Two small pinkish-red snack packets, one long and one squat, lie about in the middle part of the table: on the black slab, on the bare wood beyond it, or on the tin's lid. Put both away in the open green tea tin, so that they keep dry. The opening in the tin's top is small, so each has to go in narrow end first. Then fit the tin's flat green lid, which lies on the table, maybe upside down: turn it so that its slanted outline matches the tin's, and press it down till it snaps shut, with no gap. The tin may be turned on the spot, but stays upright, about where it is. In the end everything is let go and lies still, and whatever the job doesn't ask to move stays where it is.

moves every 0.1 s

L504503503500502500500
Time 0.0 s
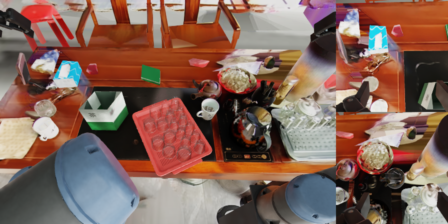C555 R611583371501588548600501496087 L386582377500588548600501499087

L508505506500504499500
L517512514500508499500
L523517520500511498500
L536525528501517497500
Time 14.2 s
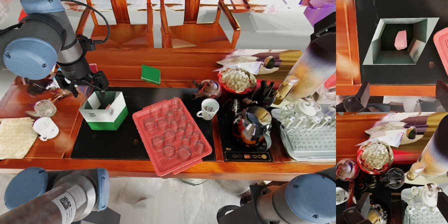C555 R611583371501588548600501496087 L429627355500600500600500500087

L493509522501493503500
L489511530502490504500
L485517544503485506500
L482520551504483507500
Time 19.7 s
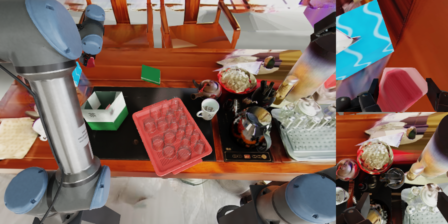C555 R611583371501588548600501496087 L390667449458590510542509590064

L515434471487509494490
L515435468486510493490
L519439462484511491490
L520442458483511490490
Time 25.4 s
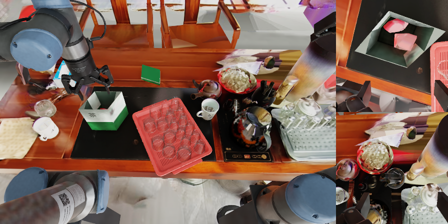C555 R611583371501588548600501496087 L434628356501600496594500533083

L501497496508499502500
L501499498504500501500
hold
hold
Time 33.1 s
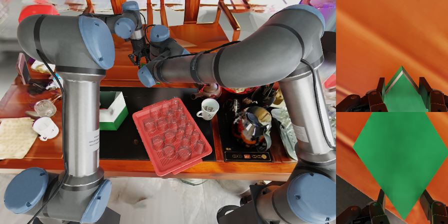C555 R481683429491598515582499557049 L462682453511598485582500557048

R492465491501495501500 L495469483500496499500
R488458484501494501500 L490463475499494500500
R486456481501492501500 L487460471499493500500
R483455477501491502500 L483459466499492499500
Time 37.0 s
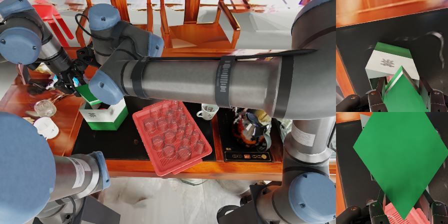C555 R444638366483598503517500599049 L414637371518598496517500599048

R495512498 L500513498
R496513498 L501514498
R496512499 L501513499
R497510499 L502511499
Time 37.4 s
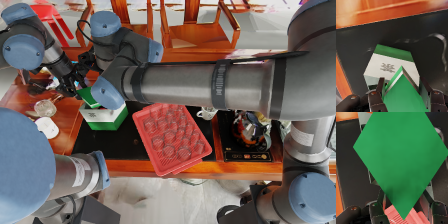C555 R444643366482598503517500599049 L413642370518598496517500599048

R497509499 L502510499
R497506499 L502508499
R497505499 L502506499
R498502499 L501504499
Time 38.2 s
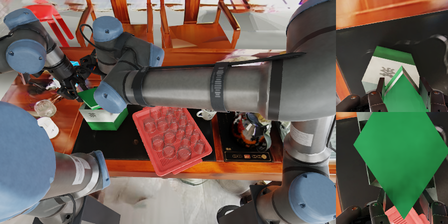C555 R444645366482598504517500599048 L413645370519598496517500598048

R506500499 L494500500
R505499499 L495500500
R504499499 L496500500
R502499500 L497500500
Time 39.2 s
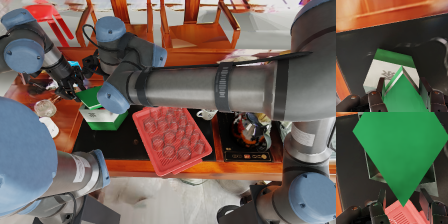C555 R446645365482598503516500599048 L411645370519598496517501598052

R504487502 L499500500500500500508
R507483505
R519478512 L499498501
R527476517 L498497501
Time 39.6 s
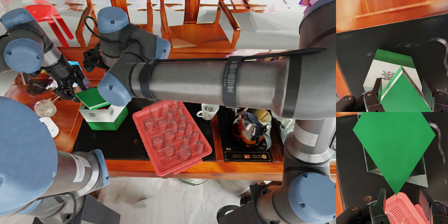C555 R450639368482598503516500599048 L411644371519598496517500598056

R540477523 L496492501
R545480524 L495489501499499499500
R546485523 L494486501495495496500
R542489521 L493486500491492493500
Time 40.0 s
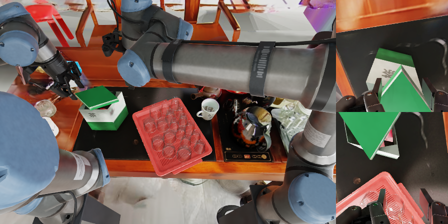C555 R463632376482598503516500599048 L409641371520598495516502599056

R531494515 L492490500485487489500
R522496511 L492493500481484487500
R510498504 L492499500475478483500
R505500501 L492503500471475481500
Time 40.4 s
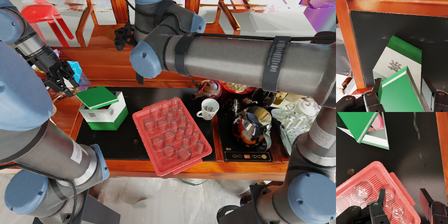C555 R472630380482598503516500599048 L406638370541588476496528596056

L492506500468473479500
L492506501467473479500
L492505502467473480500
L491505502466474480500
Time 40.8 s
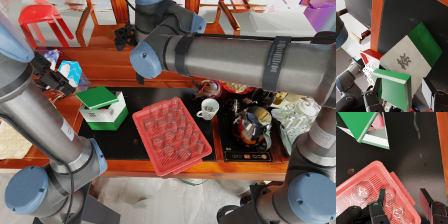C555 R472630380482598503516500599048 L403640371571560464479567571056

L492505502466475480500
L491505502465475479500
L492505503466477480500
L491504504468479480500
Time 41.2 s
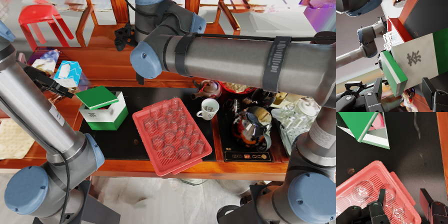C555 R472630380482598503516500599048 L400642371592524471485594530056

L492504504474484483500
L492503504478487486500
L495502502485492490500
L497501501489494493500
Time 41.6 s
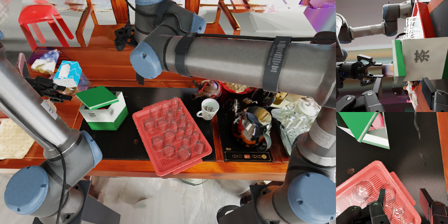C555 R472630380482598503516500599048 L398643372598503482498600504056

L499501501495497497500
L500501501497499499500
hold
hold
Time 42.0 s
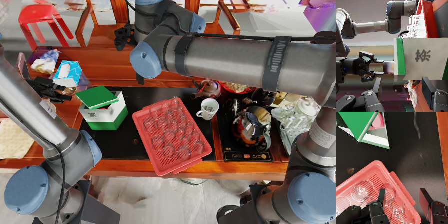C555 R472630380482598503516500599048 L397643373599500483500600500056

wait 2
L503500499
L506500498
L514500497
L519499497
L524499496
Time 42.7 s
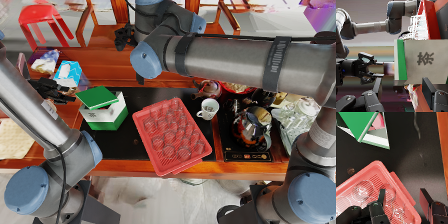C555 R472630380482598503516500599048 L402643372599500483500600500056

L525499495
L523500496
L520500497
L512500498500499500460
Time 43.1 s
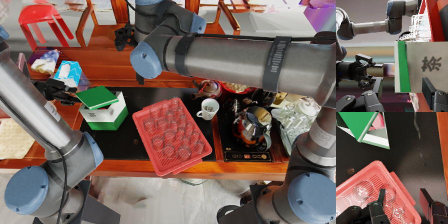C555 R472630380482598503516500599048 L410643370599500483500600500056

L508500498500499500460
L503500500500500500460
L502500500501500500461
L500499500501500500476
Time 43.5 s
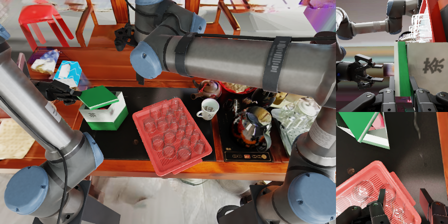C555 R472630380482598503516500599048 L411643370599500483500600500021

L500500500500500500479
L500500500500500500479
L500500500500500500479
L500496500
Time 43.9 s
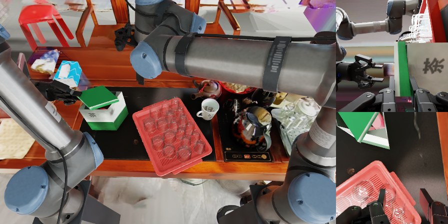C555 R472630380482598503516500599048 L411643370599500483500600500020

L500493500
L499482500492500501490
L499475500485500503490
L499468501468500506490
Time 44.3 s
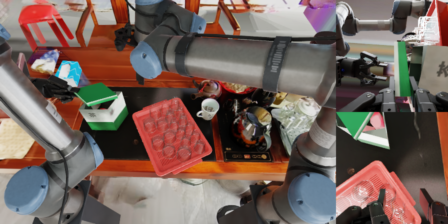C555 R472630380482598503516500599048 L411637370599499483498599487020

L500467500458500508490
L500470500445500509490
L500474500442500510490
L500482500439500510490
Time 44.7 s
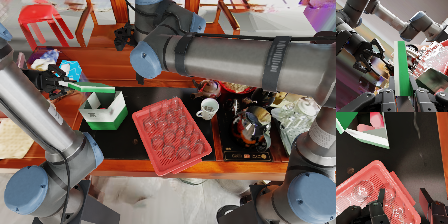C555 R472630380482598503516500599048 L411626370599500483488569429020

L500486500439500510490
L500493500439500510490
L500496501439500510490
L500500501439500510490
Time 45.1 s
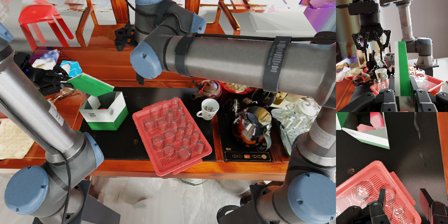C555 R472630380482598503516500599048 L411624370599500484484499401020

L500502500438500510490
L500507500438500510490
L501511500439501510490
L501519501439501510490
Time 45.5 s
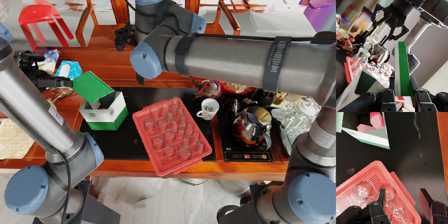C555 R472630380482598503516500599048 L411626370599500484487435425020

L500524501439500510490
L500529500446500509490
L500530500454500508490
L501528500470500505490
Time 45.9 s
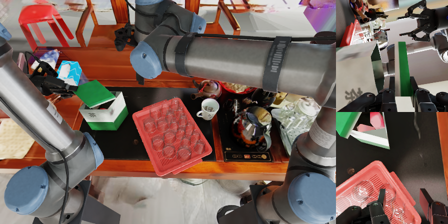C555 R472630380482598503516500599048 L411635370599500484497401483020

L501524500481500503490
L501517499493500501490
L500512500
L500507500500500500536
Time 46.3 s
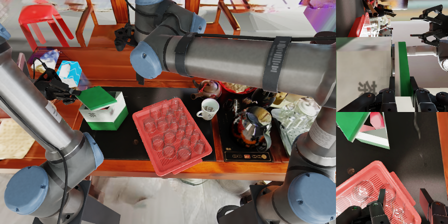C555 R472630380482598503516500599048 L411642370599500484500400500020

L500505500500500499536
L500503500500500499536
L500502500500500500526
L500501500500500500514
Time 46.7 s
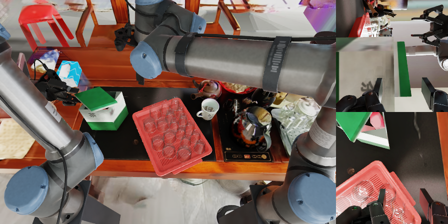C555 R472630380482598503516500599048 L411643370599500484499400500056

hold
hold
hold
R495499497500500501540 L497500500
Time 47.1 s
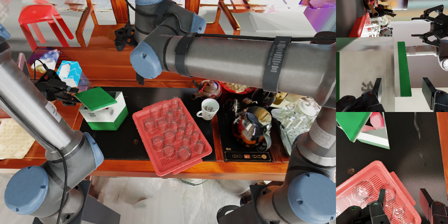C555 R472630380482598503516500599049 L411643370599500484499400500056

R490499494500500502540 L494500501
R478497487501500504538 L487500502
R469496483501500505524 L482500504501500500500
R458494475502500507511 L479499504507501501500
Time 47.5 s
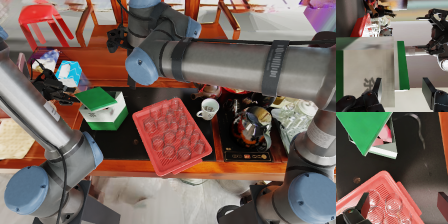C555 R466629376478597504516499599088 L408643371599499484499400500056

R453494472501501509500 L478499503512502501500
R455494471501501509500 L482497502520504502531
R461496474500500507500 L485497502525506502531
R472498481500500505500 L493495501533509503530
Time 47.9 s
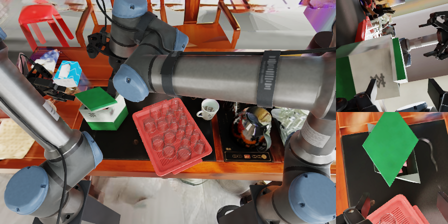C555 R449626365467594506517500599087 L401642372598506479501404474076

R480498488500500503500 L498495500538510503517
R490499495 L502494499542512502505
R496501498 L503495499543514501500
L503494499543516501500
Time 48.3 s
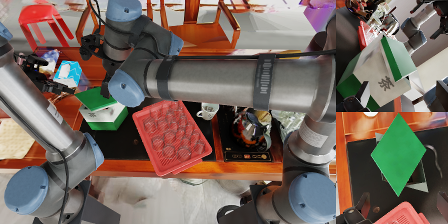C555 R445626363465593506517500599087 L401641371593521471494429430087

L503494499542517501500
L503494499542518500500
L503494499541519499500
L503494499541521498500
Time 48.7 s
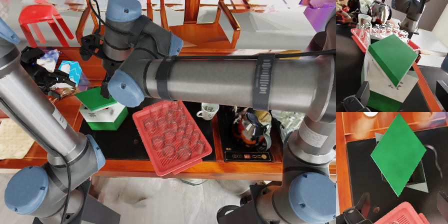C555 R445626363465593506517500599087 L402639371587537466475473407087

L504494499540522498500
L504494500539524498500
L504494500538524499500
L503494499537526498500
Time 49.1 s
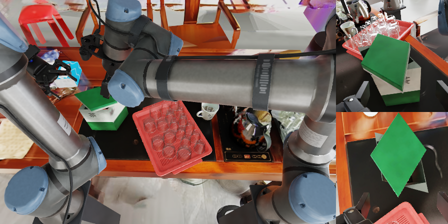C555 R445626363465593506517500599087 L403637371577552464448518416087

L503494499537527498500
L503494499535528498500
L503494500534529498500
L503494499533530498500
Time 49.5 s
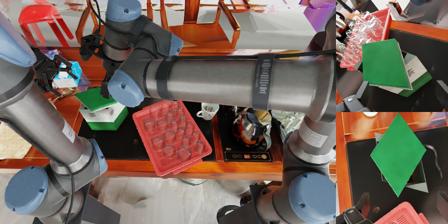C555 R445626363465594506517500599087 L404635370568565464428547449087

L503494500533532498500
L504494499532532498500
L504494500531533499500
L504494499529534499500
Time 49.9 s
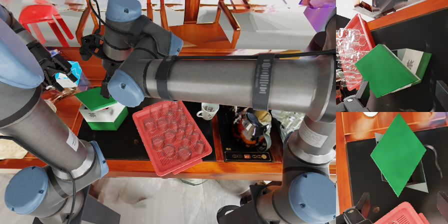C555 R445626363465594506517500599087 L405633370556577468420559502087

L503493500529535500500
L503493500527536500500
L503494500527537501500
L503494500525538501500
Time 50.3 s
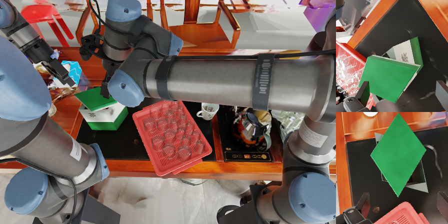C555 R445626363465594506517500599087 L407630370541588476437547562087

L503494500525538502500
L503493500523538503500
L504493500523539504500
L503493500521538504500
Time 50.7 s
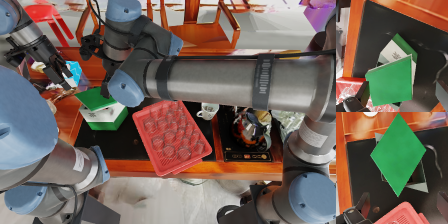C555 R445626363465594506517500599087 L408628370529595486474522594087

L503494500519536504500
L502495500515530504500
L502496500512525505500
L501497500508517503500
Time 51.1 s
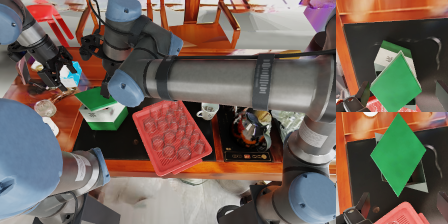C555 R445626363465594506517500599087 L408626370521598494507505600087

L501498500506512502500
L501498500503505501500
hold
hold
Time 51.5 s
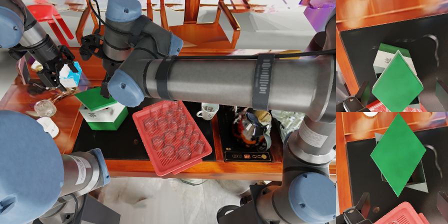C555 R445626363465594506517500599087 L409626370519598497517500599087

hold
hold
R499503499500500500460 L499503500500500500460
R499506499500500500460 L499507500500500500460
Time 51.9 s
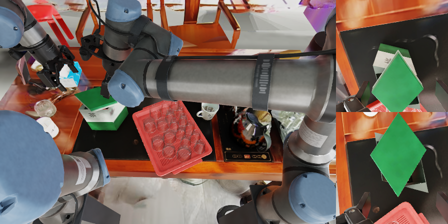C555 R445626363465593506517500599077 L409626370519598497517500599078

R498513499500499501462 L498515500500500500461
R497519498500499500480 L498520500500500500478
R496524497 L498525500500500500493
R496526497 L498527500
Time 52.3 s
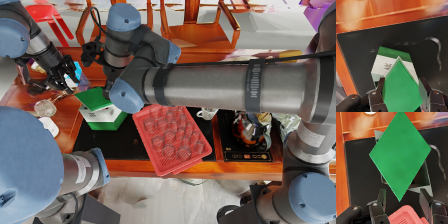C555 R444632363465593506516500599048 L408632370519598497517500599047

R497526498 L499527499
R497525499 L500526499
R496521499 L502521499
R496519499 L503517499
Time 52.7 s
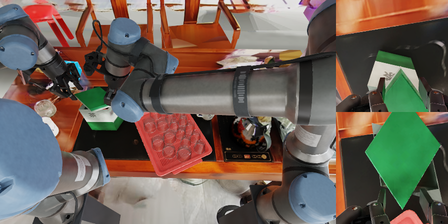C555 R442641363465593506516500599048 L408642370519598497517500599047

R495512500 L505511499
R495508500 L506507499
R494503500 L507503499
R494501500 L506501499
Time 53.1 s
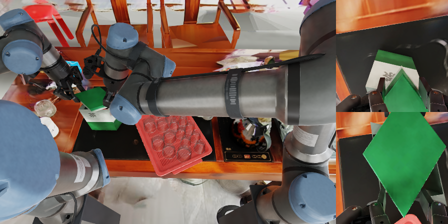C555 R441644363465594506516500599048 L410644370518598497517500599048

R495500500 L505500500
R496500500 L504500499
R497500500 L504501499
R497499500 L504501499
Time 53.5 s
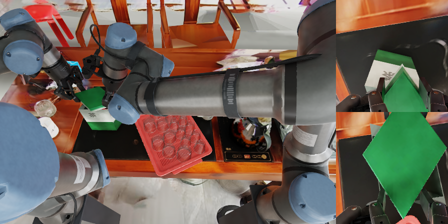C555 R440644363465594506516500599049 L410644370518598498516499599048

R498499499 L504501499
R498499499 L504501498
R498499499 L504501498
R498499499 L504501498
R498499499 L504501498
R498499499 L504501498
R498499499 L503501498
R498499499 L504501499
R498499499 L504501499
R498499500 L504501499
R498499500 L503500498
R498499499 L503500498
R498499500 L504500498
R498499500 L504500499
R497496500 L504498499
R497493500 L504495499
R498489502501496501500 L505491497499497499500
R499485503501493501500 L505488495499494499500
R500483507500486502500 L506487492499487499500
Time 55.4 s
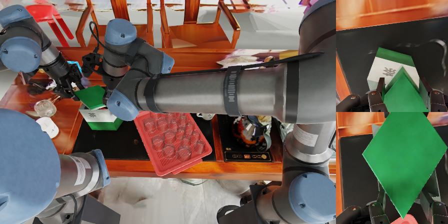C555 R441641364466594504511500599049 L411641369518598498511500599048

R501482509500482502500 L506487490500483499500
R501485512500476502500 L508490488500476499500
R502490513500473501500 L509494486500473498500
R500493514500471501500 L511497486500471498500
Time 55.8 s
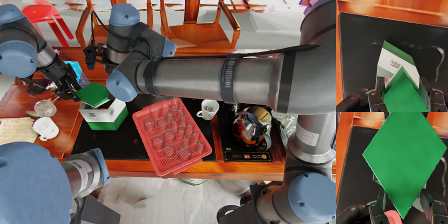C555 R442637368466594493482500598049 L412637365518598504482500598048

R500494514500471501500 L512497486500471498500
R498496512500474501500 L512498489500475499500
R498496510500477501500 L511498490500478499500
R497498506500484501500 L509499494500485499500
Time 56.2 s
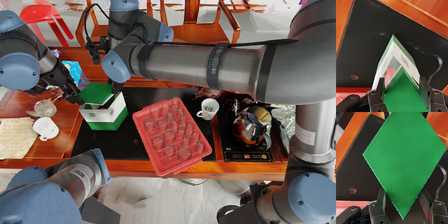C555 R443637373469594484455500589049 L415637361516598508455500589048

R497498503500489501500 L507499495500489499500
R497499500500495501500 L505500498500496499500
R497498498 L503500499
R497498498 L502500501
